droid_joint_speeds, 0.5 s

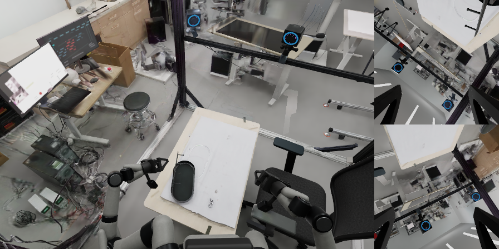R joints 52 67 127 -140 23 -44 -76, 282 -252 501, 79 12 -60, 23 85 47, 89. L joints 6 55 40 -131 -47 -69 -26, 431 217 399, 60 -63 -49, 30 74 -60, 77. Camera -89 72 1293, 65 1 -76, -2 -100 -2

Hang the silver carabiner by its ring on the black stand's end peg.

[0.00, 0.00, 0.00, 0.00, 0.00, 0.00, 0.00, 0.01, -0.26, -0.14, -0.53, 0.12, -0.41, 0.08, 0.15, 0.15]
